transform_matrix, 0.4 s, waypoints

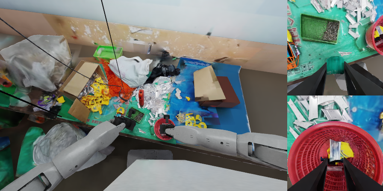R 332 -101 57, 24 1 -97, 0 -100 -1, 37. L 351 149 126, 19 -30 -93, -40 -89 20, 38. Base. Head 0 64. Camera 163 57 997, 44 1 -90, 1 -100 -1
right matrix: 0.970 0.003 0.243 0.332 0.001 -1.000 0.006 -0.101 0.243 -0.005 -0.970 0.057; gripper: 0.037
left matrix: 0.896 -0.400 0.191 0.351 -0.335 -0.893 -0.300 0.149 0.290 0.205 -0.935 0.126; gripper: 0.038
base: 0.000 0.000 0.000
head: 0.000 1.117

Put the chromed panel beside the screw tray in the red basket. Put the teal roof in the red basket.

right matrix: 0.971 0.005 0.240 0.326 0.005 -1.000 0.004 -0.099 0.240 -0.003 -0.971 0.068; gripper: 0.038
left matrix: 0.872 -0.473 0.123 0.330 -0.408 -0.843 -0.351 0.099 0.270 0.256 -0.928 0.125; gripper: 0.032
